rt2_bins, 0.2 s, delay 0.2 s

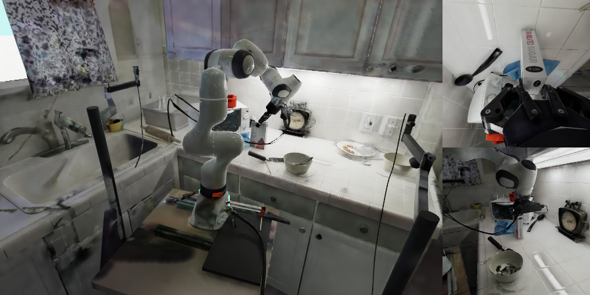R 517 -114 151, 12 55 -83, -98 21 -1, 36. Camera -877 -304 676, 86 26 -44, 29 -96 0

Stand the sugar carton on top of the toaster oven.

0 128 128 128 128 128 128 150
